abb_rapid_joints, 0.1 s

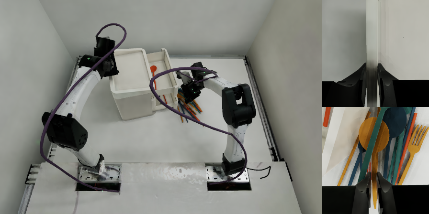R joints 18 117 83 -38 -19 -19, 391 -137 44, 18 39 -90, 66 -73 -18, 6. L joints -14 94 96 -50 -20 -20, 415 254 262, 69 18 -70, 25 -97 0, 15. Camera -175 12 950, 50 0 -87, 1 -100 0
T_ROB_R: MoveAbsJ [17.6,116.6,83.3,-37.7,-18.9,-19.3], vmax, fine, tool0;
T_ROB_R: g_MoveTo 6.1;
T_ROB_L: MoveAbsJ [-13.9,93.7,96.1,-50.4,-20.2,-19.9], vmax, fine, tool0;
T_ROB_L: g_MoveTo 15.3;

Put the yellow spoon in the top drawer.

T_ROB_R: MoveAbsJ [16.0,111.9,87.5,-45.5,-19.0,-21.1], vmax, fine, tool0;
T_ROB_R: g_MoveTo 0.0;
T_ROB_L: MoveAbsJ [-13.6,94.7,96.3,-50.9,-19.9,-20.4], vmax, fine, tool0;
T_ROB_L: g_MoveTo 0.0;
